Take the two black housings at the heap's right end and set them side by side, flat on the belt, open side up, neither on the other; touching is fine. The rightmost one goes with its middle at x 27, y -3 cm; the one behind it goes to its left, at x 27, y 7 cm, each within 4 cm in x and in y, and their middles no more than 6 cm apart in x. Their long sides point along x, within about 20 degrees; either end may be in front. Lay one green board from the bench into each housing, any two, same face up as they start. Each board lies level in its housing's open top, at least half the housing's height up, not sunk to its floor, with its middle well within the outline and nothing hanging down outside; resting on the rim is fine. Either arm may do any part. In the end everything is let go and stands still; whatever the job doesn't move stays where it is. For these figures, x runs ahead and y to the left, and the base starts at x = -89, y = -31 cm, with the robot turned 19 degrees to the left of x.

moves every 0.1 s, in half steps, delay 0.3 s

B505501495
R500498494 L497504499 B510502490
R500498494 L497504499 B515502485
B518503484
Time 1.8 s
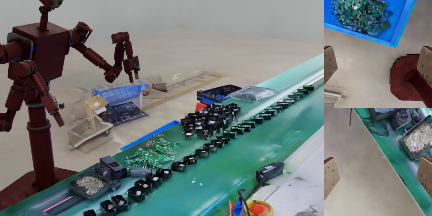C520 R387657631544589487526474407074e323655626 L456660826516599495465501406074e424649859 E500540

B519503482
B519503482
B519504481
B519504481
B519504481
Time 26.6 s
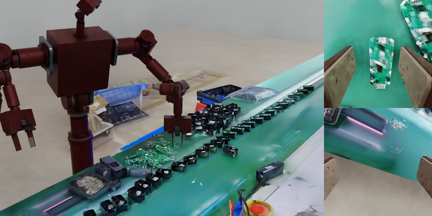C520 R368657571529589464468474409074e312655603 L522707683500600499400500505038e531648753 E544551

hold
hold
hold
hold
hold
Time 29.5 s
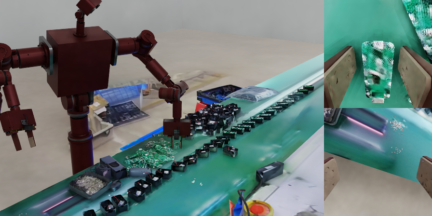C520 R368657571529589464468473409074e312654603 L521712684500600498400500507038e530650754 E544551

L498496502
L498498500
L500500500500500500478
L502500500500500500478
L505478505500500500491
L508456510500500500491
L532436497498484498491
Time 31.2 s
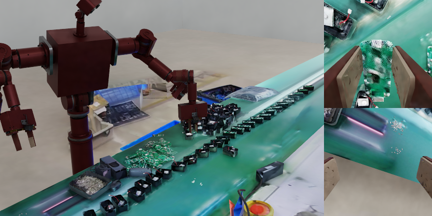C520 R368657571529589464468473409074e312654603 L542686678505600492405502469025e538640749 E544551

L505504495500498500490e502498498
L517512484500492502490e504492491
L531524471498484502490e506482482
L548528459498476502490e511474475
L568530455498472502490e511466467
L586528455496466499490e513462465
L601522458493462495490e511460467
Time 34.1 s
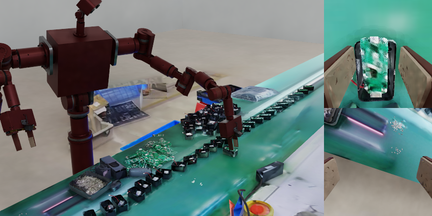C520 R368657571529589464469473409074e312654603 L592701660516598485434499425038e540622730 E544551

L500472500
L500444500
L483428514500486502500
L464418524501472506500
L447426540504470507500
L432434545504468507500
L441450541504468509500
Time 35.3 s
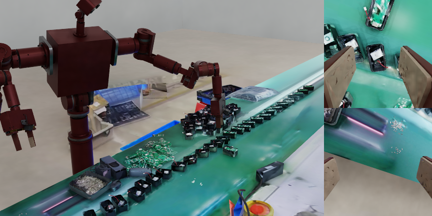C520 R368657571529589464468473409074e312654603 L573675671510599492466496406038e548619743 E544551

hold
L496504499502502500500e497504497
L479516496504506499500e490516494
L456532495505512497500e482536492
L433544492505516497500e469556490
L412554492505518497500e459572488
L397560496505520495500e445584491
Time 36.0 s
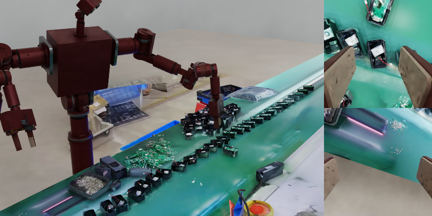C520 R368657571529589464469473409074e312654603 L569678672511599495462500407038e545624742 E544551

L385560500501520496500e432594496
L377554508498514498500e419600505
L373548519496508501500e404600512
L375540529492500502500e392598521
L384532543491490504500e380592534
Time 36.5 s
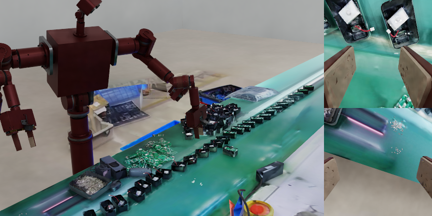C520 R368657571529589464468473409074e312654603 L542692671515599495448503415038e529644742 E544551

L394524560491482508500e372582542
L406520577494474511500e367570549
L420516593497466513500e366554553
L430514603501460512500e369540557
L438514612503458514500e377526555
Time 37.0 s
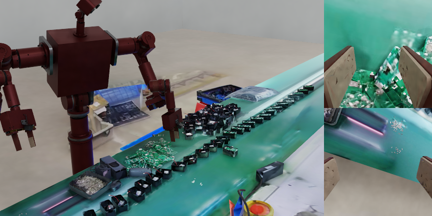C520 R368657571529589464468473409074e312654603 L514699684512599489458494410038e500666750 E544551

L444512612507460513500e387514553
L451510607509462512500e403504543
L460506590508466510500e422498535
L470504570508476507500e442496525
L480502541505486505500e466496515
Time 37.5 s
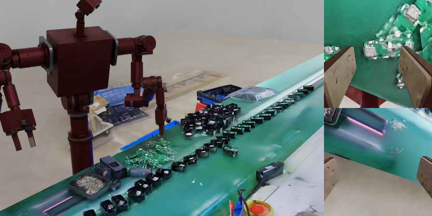C520 R368657571529589464468473409074e312654603 L499702712504600494494495400038e471674762 E544551

L491500516502494502500e489498504
hold
hold
hold
hold
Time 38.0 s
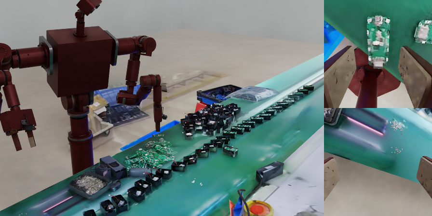C520 R368657571529589464468473409074e312654603 L495703722501600499506499400038e461674768 E544551

L502512500
L504524499
L504528501
L506528501500502502500e520502526
L506528501e527502529
L504516501
L500514500
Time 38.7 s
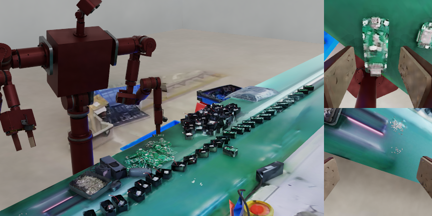C520 R368657571529589464468473409074e312654603 L496708721500600498507498400038e461674770 E544551

L500518500
L498512502502500500478
L500502502500500500478e510500508
L500500500500500500500 B500500500
L500500500500500500505
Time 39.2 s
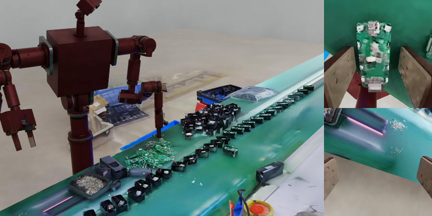C520 R368657571529589464468473409074e312654603 L497711721501600498506498400023e463674774 E544551

L491512508504500501506
L497502503
hold
hold
hold
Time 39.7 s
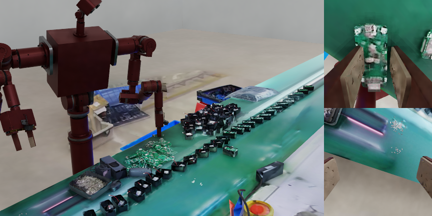C520 R368657571529589464468473409074e312654603 L497711720501600498506497400022e464674774 E544551

L498496502
L500490502
L500492502500500500517
L500498502500498500517
L499500504e514500507
L499498504500498500500e516500509
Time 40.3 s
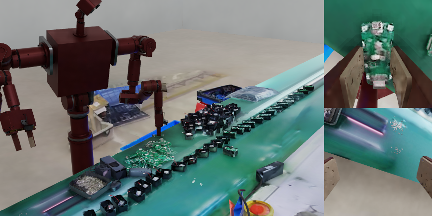C520 R368657571529589464468473409074e312654603 L496710722500600499506499400036e465674774 E544551

hold
hold
hold
hold
L500502500
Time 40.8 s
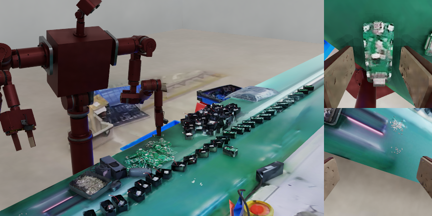C520 R368657571529589464468473409074e312654603 L496710721501600498507498400040e466674775 E544551

L500504500500498500500
L500506498
L502506498
L502506500502498502500
L500506500
Le512500508
L500502500e513500512
L502504500
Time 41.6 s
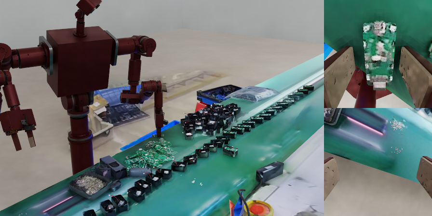C520 R368657571529589464468473409074e312654603 L496711722500600500509500400040e466674775 E544551

L500506500
L500506500
L500500500
L500500500
L498500500
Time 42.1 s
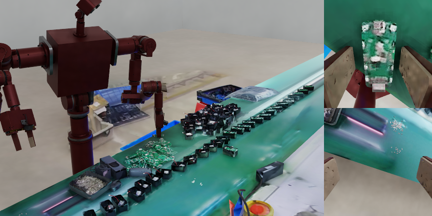C520 R368657571529589464468473409074e312654603 L496712721500600500510500400040e467674776 E544551

L500498500
hold
L500500500500500500475
L500500500500500498475
L500478500500500498491
L500456500500500500492
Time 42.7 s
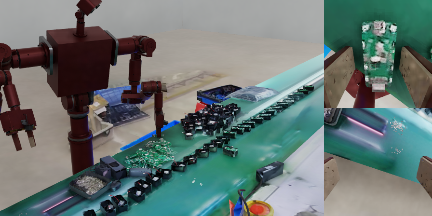C520 R368657571529589464469473409074e312654603 L496712722500600499510499400033e467674776 E544551

L523436495498514500491
L545426490498530500490
L559436487500534498490
L563450487500534498490
L538474494500518500490
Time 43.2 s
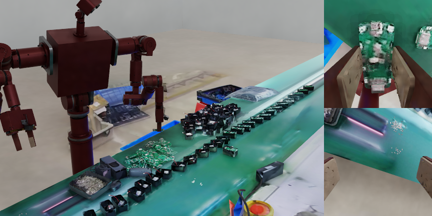C520 R368657571529589464469473409074e312654603 L500700722499600500498500400025e474674769 E544551

L512492497
hold
hold
hold
L503500497500504498490e505500505
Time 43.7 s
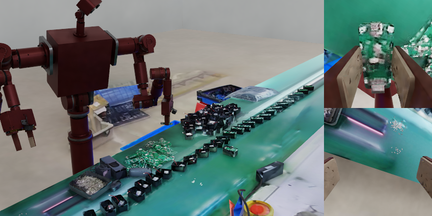C520 R368657571529589464468473409074e312654603 L509693720501600499483499401025e487673762 E544551

L516500488497518497490e522496509
L530500477496536493490e544492515
L543500470496550491490e564486521
L549502469496560491490e579480526
L549502471498566490490e589470532
L548504477502570491490e595462535
L548508486505570495490e596452537
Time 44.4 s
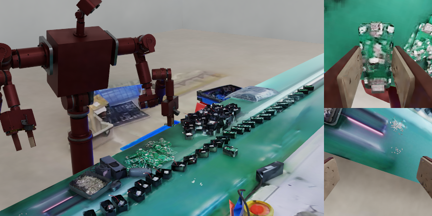C520 R368657571529589464468473409074e312654603 L516693714505600495448498414025e499670766 E544551

L544510497506566499490e591446542
L539510508506560501490e583442542
L534512517507552505490e572442540
L531510522507542505490e559446536
L525506523507532505490e548452531
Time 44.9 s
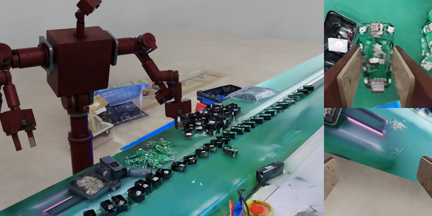C520 R368657571529589464468473409074e312654603 L527695711505600495407503463025e521658776 E544551

L518504519505522505490e534462523
L513502512503512503490e517478515
L505502505e506492507
hold
hold
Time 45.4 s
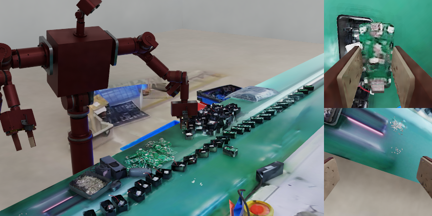C520 R368657571529589464468473409074e312654603 L533697715500600499401500489025e533648783 E544551

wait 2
L512504499500504500490
L522508497
L526510496500504498490
L526510498500506498490
L520508500
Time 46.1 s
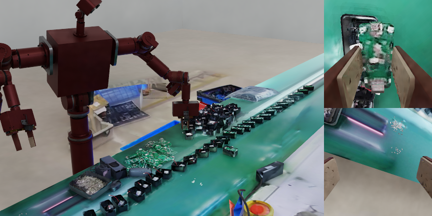C520 R368657571529589464468473409074e312654603 L535698715500600499400500492025e534646784 E544551

L508516500
L500524500
L500518500
L500508500500502502532
L500502500500502500532
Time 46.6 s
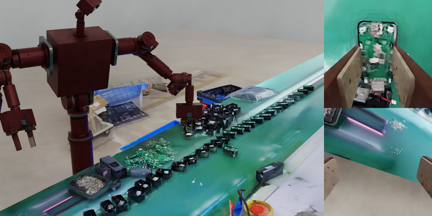C520 R368657571529589464468473409074e312654603 L539701715500600498400500494025e534646784 E544551

L500500500500500500512
hold
hold
hold
L498506500484500499500
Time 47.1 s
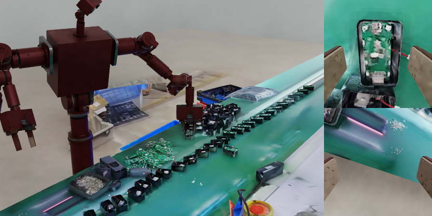C520 R368657571529589464468473409074e312654603 L539702715500600499400500495056e533646788 E544551

L500512498467500497500
L499516504463500498500
L497516507463500500500
L497516507463498498500
L497516507463498498500e438492589
L495512507480500500474e459500548
L495508507496500501474
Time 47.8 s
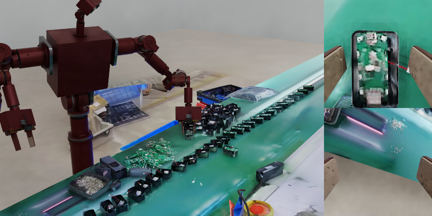C520 R367657571529589464468473409074e311654604 L539705713501595468400500496056e527644804 E544551

L500502500500500500488
L500500500500500500488
L500500500500500500488
L500474500
L500448500
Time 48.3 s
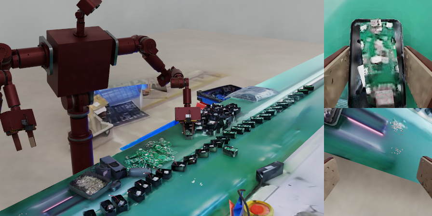C520 R368657571529589464469473409074e312654603 L538707715502590457400500495042e520642816 E544551

L508424488
L511410477
L524414452500486500490
L533426436500470500490
L531440434498466498490
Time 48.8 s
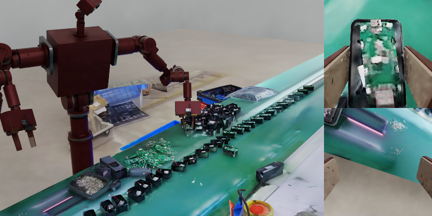C520 R368657571529589464469473409074e312654603 L539693713502590457400500495042e525641811 E544551

L527454443500468498490
L516476468500482498490
L504492489
hold
hold
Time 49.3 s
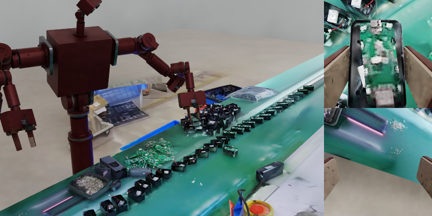C520 R368657571529589464468473409074e312654603 L546679699513590458405500470042e533644795 E544551

hold
L505502497e500502498
L517508484498494502490e500506484
L532514466497486503490e499514467
L546518447495480503490e497520449
L553522433495476503490e498522433
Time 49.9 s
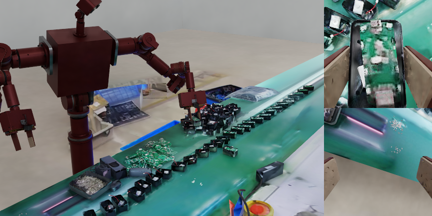C520 R368657571529589464468473409074e312654603 L547680698513590459405499468042e533645790 E544551

L557526424495474505490e497522419
L558530416497474505490e495520409
L554530411497472503490e493514399
L550528408498474502490e489508394
L541526407500476502490e487500390
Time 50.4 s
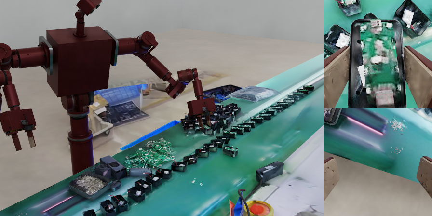C520 R368657571529589464468473409074e312654603 L562687681519589460415494447042e532650773 E544551

L531520407502478502490e485492391
L524514413504482499490e484484395
L515510419503484497490e481480404
L509504428503486497490e480478414
L505500438503490497490e480476427
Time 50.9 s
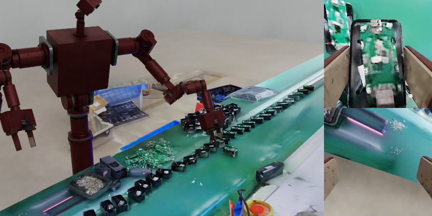C520 R368657571529589464468473409074e312654603 L573694658526590466429494429042e528649747 E544551

L502498451503492495490e483478440
L501496465503494495490e487482458
L500498480e493488475
L500498490e498496490
hold
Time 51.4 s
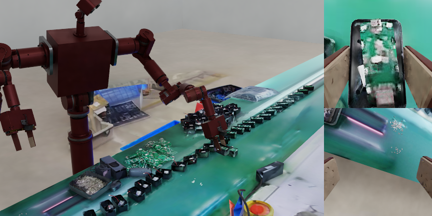C520 R368657571529589464468473409074e312654603 L574695644532590472436499423042e524645730 E544551

hold
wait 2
L500512500
L500524502
L498530502
L498530500
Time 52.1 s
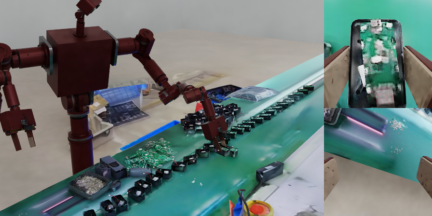C520 R368657571529589464468473409074e312654603 L574695642533590472436499423042e523644727 E544551

L500528500
L500528500
L498522502
L498520500
L500522500
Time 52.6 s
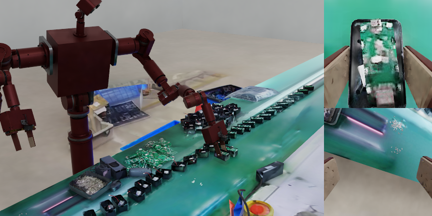C520 R368657571529589464468473409074e312654603 L575702642533590472437499423042e522645727 E544551

L500514500500500500514
L500504500500500500512
hold
hold
hold
